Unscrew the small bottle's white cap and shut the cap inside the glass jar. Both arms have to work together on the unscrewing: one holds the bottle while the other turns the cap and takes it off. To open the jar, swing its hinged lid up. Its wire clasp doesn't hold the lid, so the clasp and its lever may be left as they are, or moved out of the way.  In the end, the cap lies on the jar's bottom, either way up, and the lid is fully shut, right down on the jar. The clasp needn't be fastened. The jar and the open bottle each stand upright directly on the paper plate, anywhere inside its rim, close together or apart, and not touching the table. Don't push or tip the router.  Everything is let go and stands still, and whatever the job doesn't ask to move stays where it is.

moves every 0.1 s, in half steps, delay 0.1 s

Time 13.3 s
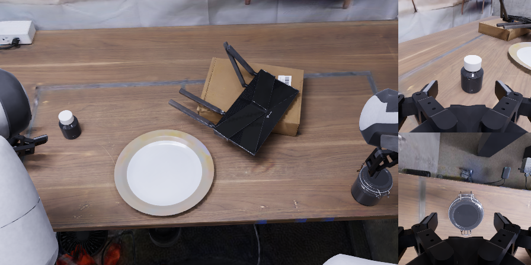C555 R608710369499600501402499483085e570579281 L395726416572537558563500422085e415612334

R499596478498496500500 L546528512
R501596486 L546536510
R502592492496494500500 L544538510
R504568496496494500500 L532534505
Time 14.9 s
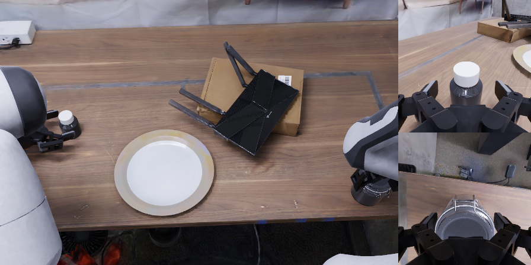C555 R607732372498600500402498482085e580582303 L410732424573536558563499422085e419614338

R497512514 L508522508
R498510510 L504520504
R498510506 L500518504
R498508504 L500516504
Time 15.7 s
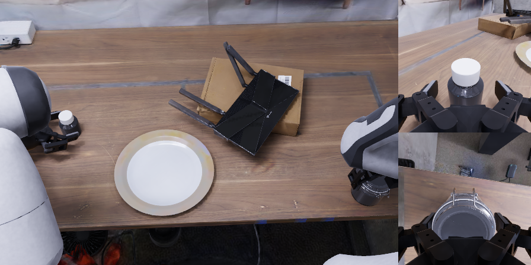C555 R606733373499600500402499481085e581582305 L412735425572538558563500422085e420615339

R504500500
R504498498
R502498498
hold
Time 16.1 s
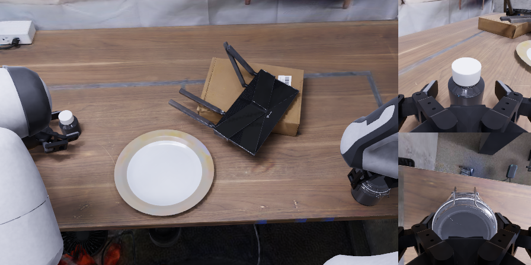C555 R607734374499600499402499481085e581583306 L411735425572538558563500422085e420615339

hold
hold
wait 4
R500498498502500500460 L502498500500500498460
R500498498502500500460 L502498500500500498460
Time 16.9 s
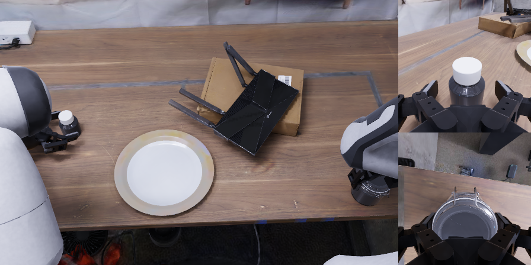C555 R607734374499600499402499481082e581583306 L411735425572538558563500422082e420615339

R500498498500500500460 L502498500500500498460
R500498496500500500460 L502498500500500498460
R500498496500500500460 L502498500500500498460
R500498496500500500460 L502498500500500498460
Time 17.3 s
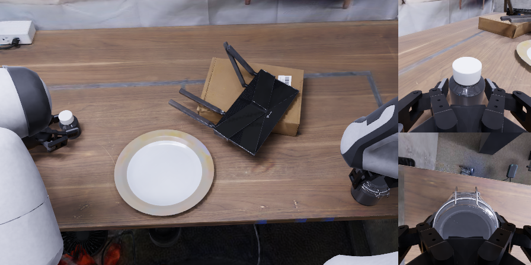C555 R607734374499600500402499481076e581583306 L411735425572538558563500422051e420615339

L502498500500500498460
L502498500500500498460
L500498500500500498460
hold
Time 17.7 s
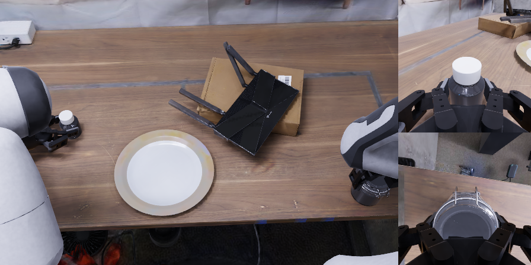C555 R607734374499600500402499481076e581583306 L411735425572538558563500422048e420615339

hold
hold
hold
R500480502
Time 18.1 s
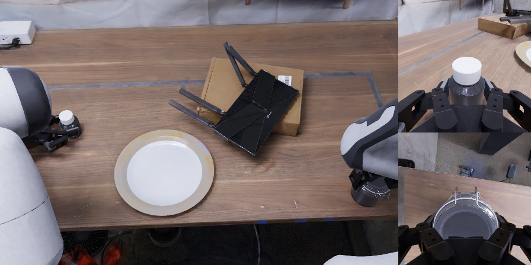C555 R607734373499600500402499481076e581582305 L411735425572537558563500422048e420616339

R500462502500498500490
R498434502500488500490
R494412500500480502490
R492412500500478502490
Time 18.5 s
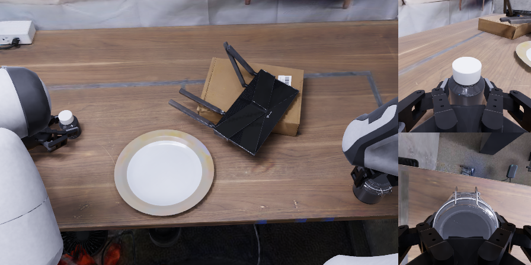C555 R607728374500600500403500477076e579581300 L411735425572537558563500422048e419616339

R490406500500476502490
R486402499500474502490
R484412499498474504490
R480406501498472504490
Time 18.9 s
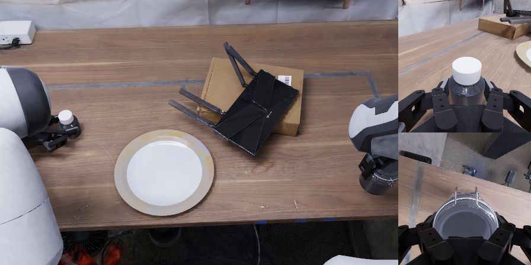C555 R607716373501600500406501467076e574579290 L411735425572537558563499422048e419616339

R476404503498468504490
R476418503500472504490
R454428504500468504490
R434438503500464506490
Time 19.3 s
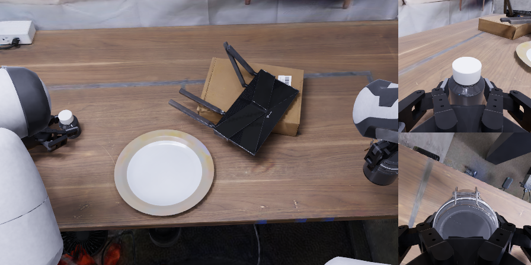C555 R605703373502600500412501453076e569579278 L411735425572537558563499422048e419616339

R438456501498470506490
R424470503498470506490
R414482500498468504490
R400490499498466504490
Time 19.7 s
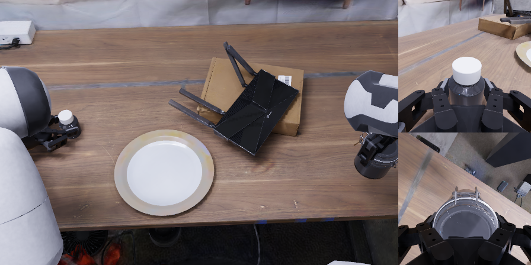C555 R595698374501600500420501440076e567579271 L411735425572537558563499422048e419616339

R390496497498464504490
R388496495498464504490
R390496493498464504490
R420496492498472504490
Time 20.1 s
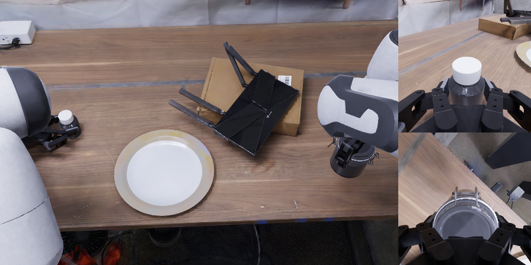C555 R580698374501600500432501427076e567580269 L411735425572537558563499422048e419616339

R420496492498472504490
R416496494498472504490
R402496494498468504490
R418496494498474504490
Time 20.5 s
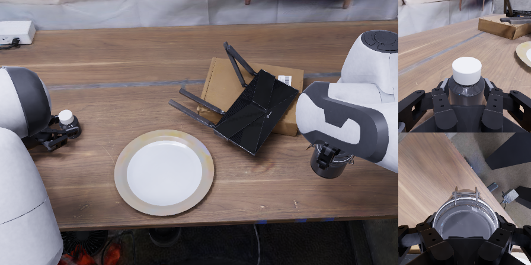C555 R569697374501600500442501418076e567580267 L411735425572537558563499422048e419616339

R414496496496472504490
R412496496496470504490
R402496500496468504490
R420496500496474504490
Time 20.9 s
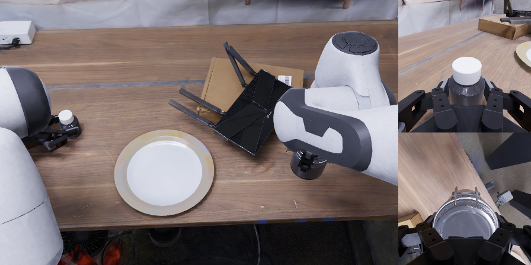C555 R559698373501600500453501412076e567580266 L411735425572537558563499422048e419616339

R414496508496474504490
R409496514496470504490
R397498519496466504490
R413500520494474504490
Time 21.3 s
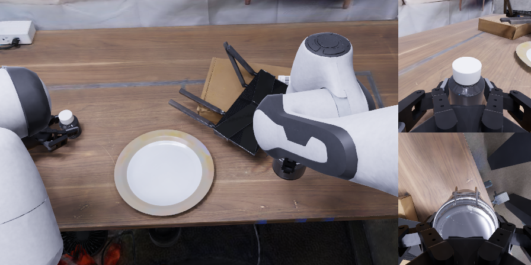C555 R549697373501600501465502406076e567580267 L411735425572537558563499422048e419616339

R409504526494474504490
R407506530494472504490
R394506535494466504490
R413508530494474504490
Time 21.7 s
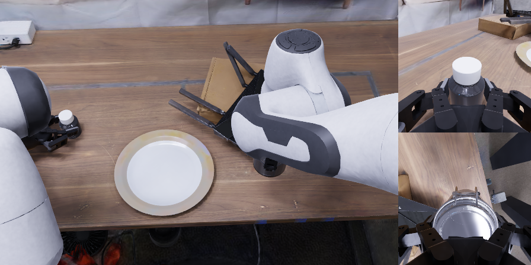C555 R536696375502600502480502402076e567579272 L411735425572537558563499422048e419616339

R408508534494472504490
R406508536494470504490
R396508541494466504490
R414508536494472502490
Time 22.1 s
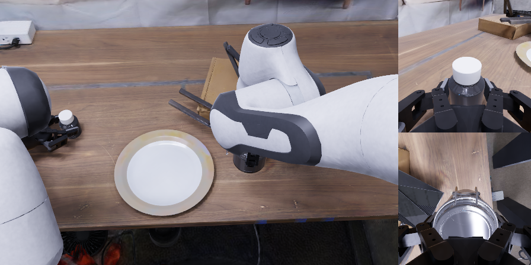C555 R525696378500600501493501400076e565579278 L411735425572537558563499422048e419616339

R410510536494470502490
R408510538496468500490
R398510539496464500490
R414510534496472500490
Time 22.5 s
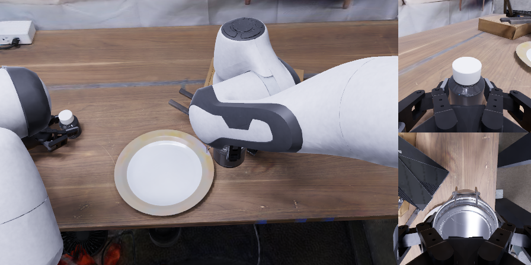C555 R513696381500600501507501400076e564579286 L411735425572537558563499422048e419616339

R410512534494472500490
R408516536494468500490
R402516538494464500490
R400536536494460500490
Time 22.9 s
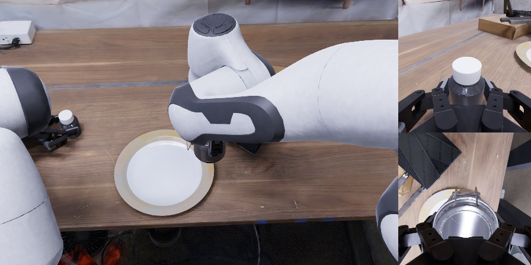C555 R502696384500600502520502402076e561580294 L411735425572537558563499422048e419616339

R402554534494458500490
R419558530494464500490
R433576527494464502490
R445590524494466502490
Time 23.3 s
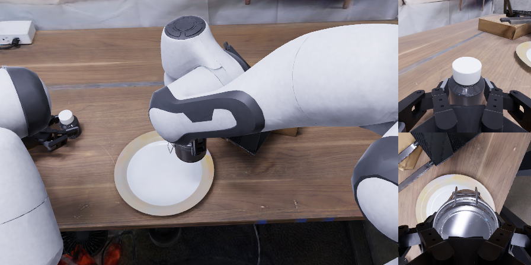C555 R493701386501600501536500407076e558582303 L411735425572537558563499422048e419616339

R453596522496466502490
R461576518496474502490
R465568516496478502490
R467558517498480502490
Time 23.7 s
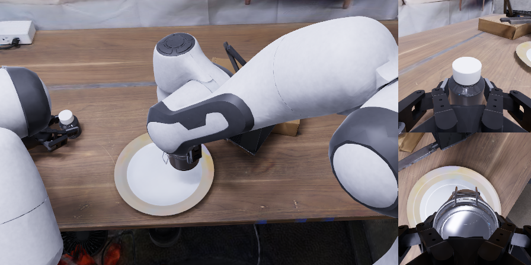C555 R489714388502600499549499413076e555586313 L411735425572537558563499422048e419616339

R469552517498480502490
R471550515498482502490
R473546515498486502490
R475540515498488502490
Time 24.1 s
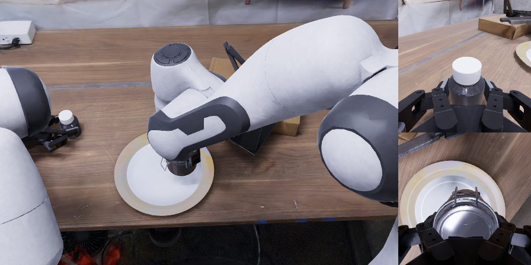C555 R488719388502600499556498417076e554589318 L411735425572537558563499422048e419616339

R477536515500490502490
R477532515500490502490
R479532515500490502490
R479532513498490502490
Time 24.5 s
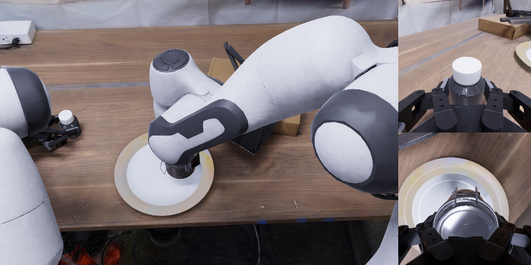C555 R487723388502600500559499419076e553590320 L411735425572537558563499422048e419616339

R479528513498492502490
R481522513498494502490
R481516515
R483514515
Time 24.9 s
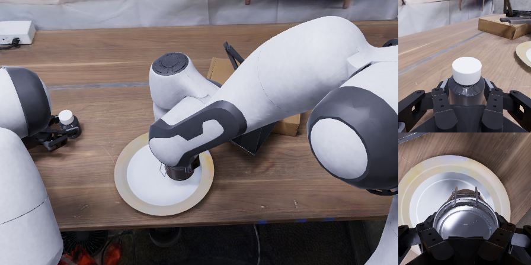C555 R487724388502600499560498420076e553591322 L411735425572537558563499422048e419616339

R483512513
R483514513
R485512511
R490510508
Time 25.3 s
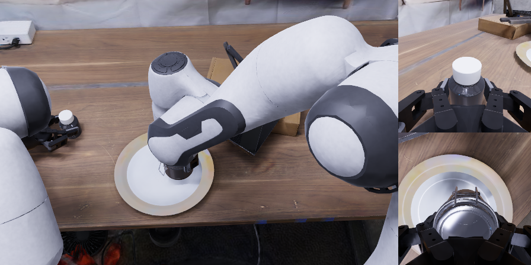C555 R486725389501600499561498421076e552592323 L411735425572537558563499422048e419616339

R494506506
hold
hold
R502496498
